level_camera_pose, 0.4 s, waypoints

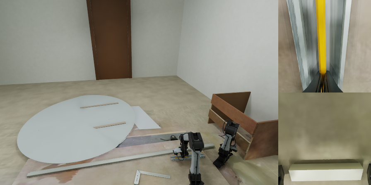R 924 1229 1175, 0 100 0, -5 0 -100, 97. L 435 1176 1078, 0 100 0, -12 0 99, 6. Camera 1242, 0 40 92, 100 0 0
R731807544500600500495500400097 L609794519500600500488500599006

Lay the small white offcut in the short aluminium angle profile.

R731808543500600499495499400094 L609794519500600500488500599000
